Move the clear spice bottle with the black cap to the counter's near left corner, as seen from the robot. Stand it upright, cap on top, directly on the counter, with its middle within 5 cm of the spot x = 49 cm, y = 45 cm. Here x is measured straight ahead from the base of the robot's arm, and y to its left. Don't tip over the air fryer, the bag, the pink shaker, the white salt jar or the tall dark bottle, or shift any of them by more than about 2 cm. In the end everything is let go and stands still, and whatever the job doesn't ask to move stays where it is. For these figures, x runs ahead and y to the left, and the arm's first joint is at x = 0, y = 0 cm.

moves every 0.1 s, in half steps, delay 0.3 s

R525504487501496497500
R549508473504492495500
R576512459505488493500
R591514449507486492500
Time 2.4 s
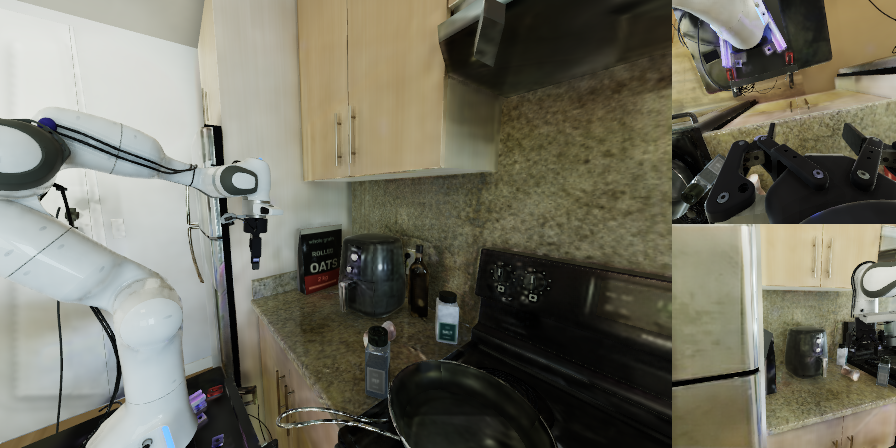C508 R431566441494599491463506593089e364490351

R595516445509484491500
R570512457507486492500
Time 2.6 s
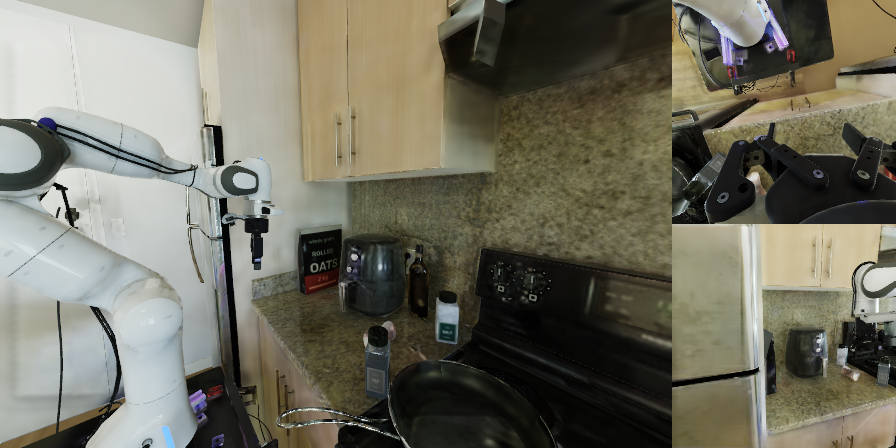C508 R434566440495600492461506592089e364490351

R568512456506486490494
R571512455506484490494
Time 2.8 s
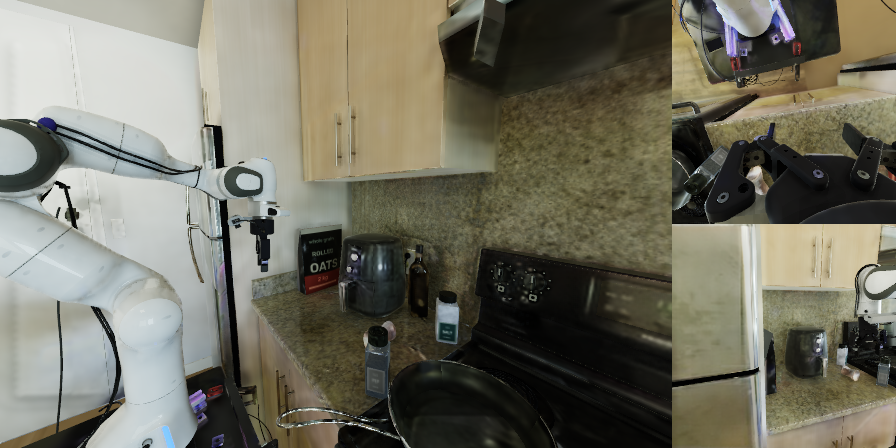C508 R440567436497600493459505591089e365490350

R582512449505484488495
R568510454506486490500
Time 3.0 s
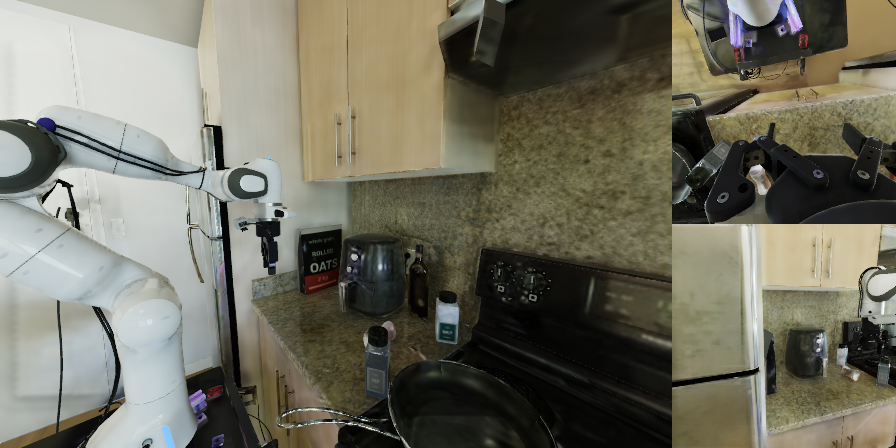C508 R446568433498600495456504590088e365490350

R573512454507486492500
R576514452506484490500
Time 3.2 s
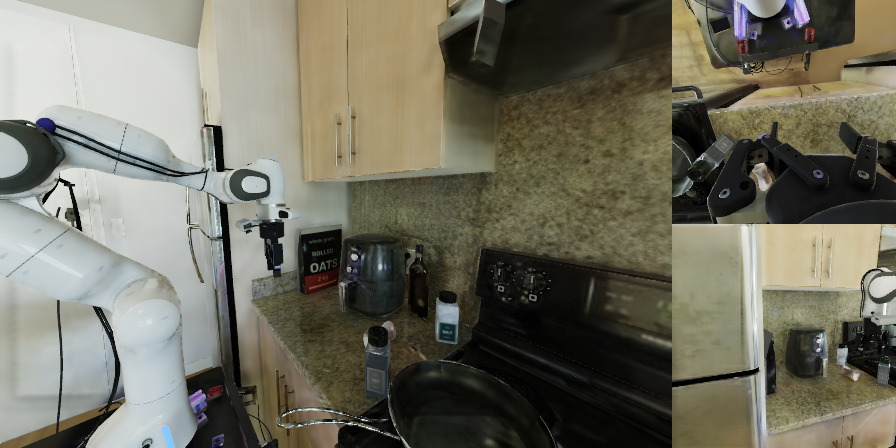C508 R451569431500600496454504588083e365490350

R585514447506482490500
R572514456505486493500
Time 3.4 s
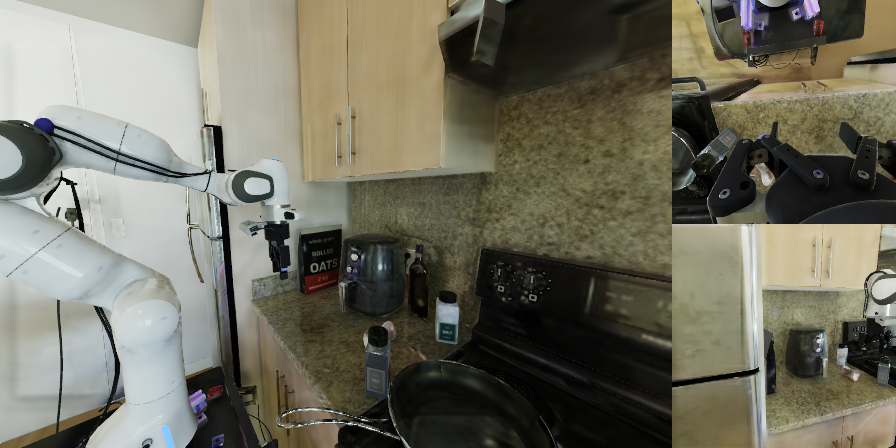C508 R456569428502600497451503587083e365490350

R574514455505486493496
R578516455507484492500
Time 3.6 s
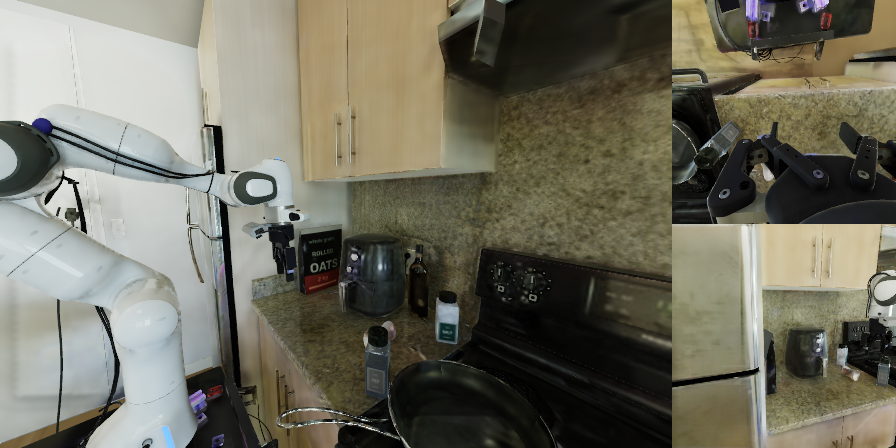C508 R461570425504600499448503586083e366490350

R587516451506482490500
R572514456505486493500
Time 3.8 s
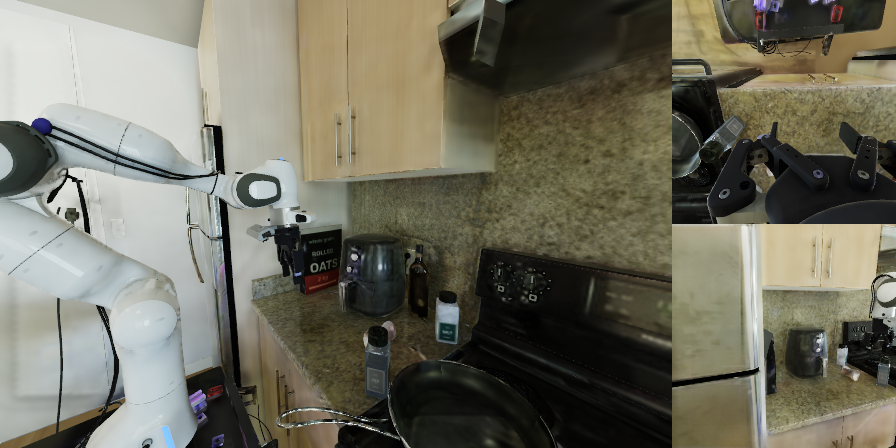C508 R467571422506600501446502584082e367489350

R574516455505486493500
R578514455504484491500
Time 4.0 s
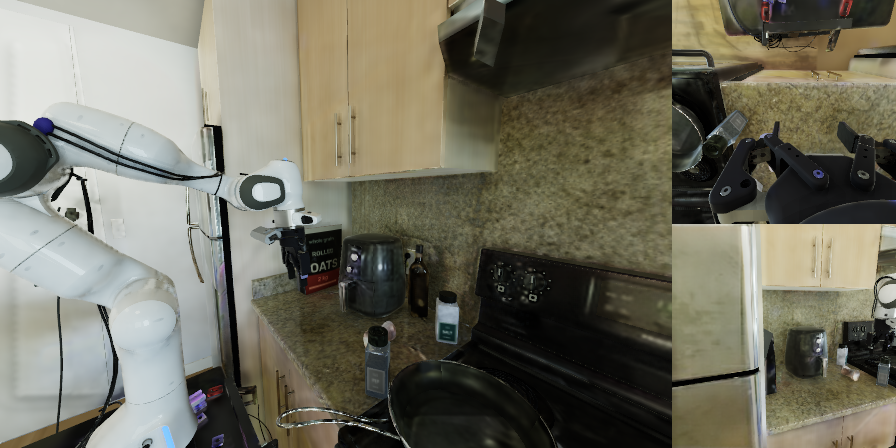C508 R472571419507600503443502582078e368488351

R588514453506482490500
R575510457504486491500
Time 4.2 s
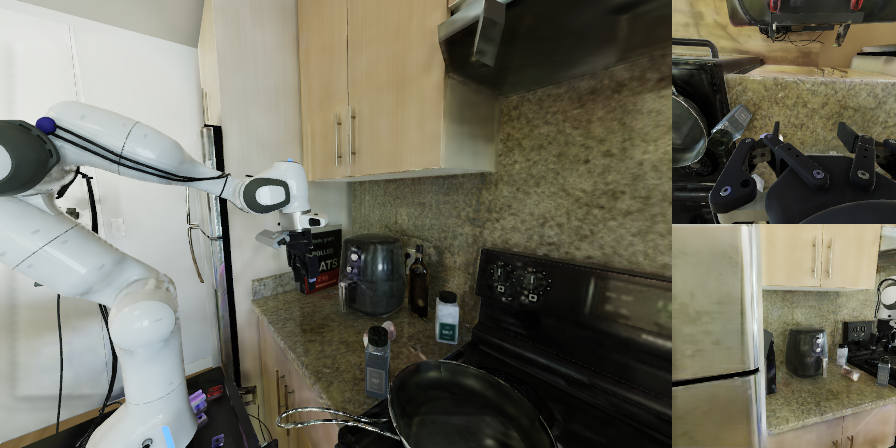C508 R477572416509600505441501581078e370488351

R579508457505486493500
R585508455505484493500
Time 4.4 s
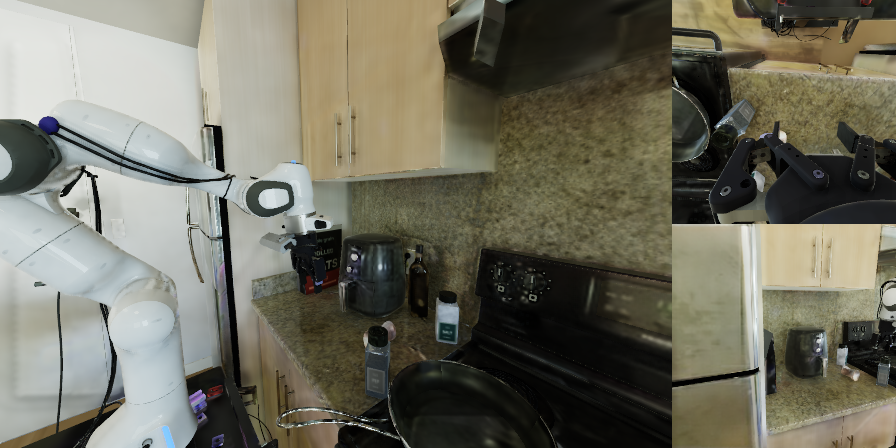C508 R482574413510599507438501579078e371487351

R594508452504482491500
R582508458504486494500
